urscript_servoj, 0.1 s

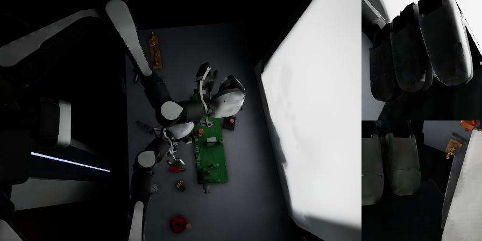R joints -24 -84 48 -91 -30 5, 371 29 86, -13 10 -99, -66 -75 1, 44, tips 33 106 70, 35 37 77, 22 72 5, 35 72 -11, 50 70 -24. L joints 7 -87 63 81 75 41, 521 164 253, 11 49 -86, 97 -22 0, 34, tips 36 -101 73, 37 -41 74, 19 -71 12, 34 -70 -2, 41 -78 -26. Camera 358 -130 866, 3 29 -96, 99 -11 0
servoj([-0.4230, -1.4630, 0.8372, -1.5820, -0.5311, 0.0898]) # right
rq_move(137) # right
set_thumb([0.033, 0.106, 0.070]) # right
set_index([0.035, 0.037, 0.077]) # right
set_middle([0.022, 0.072, 0.005]) # right
set_ring([0.035, 0.072, -0.011]) # right
set_little([0.050, 0.070, -0.024]) # right
servoj([0.1162, -1.5246, 1.1016, 1.4174, 1.3116, 0.7070]) # left
rq_move(162) # left
set_thumb([0.036, -0.101, 0.073]) # left
set_index([0.037, -0.041, 0.074]) # left
set_middle([0.019, -0.071, 0.012]) # left
set_ring([0.034, -0.070, -0.002]) # left
set_little([0.041, -0.078, -0.026]) # left

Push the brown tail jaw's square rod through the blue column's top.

servoj([-0.4088, -1.5036, 0.7505, -1.5698, -0.6257, 0.0816]) # right
rq_move(146) # right
set_thumb([0.033, 0.107, 0.070]) # right
rq_move(148) # left
set_index([0.037, -0.042, 0.074]) # left
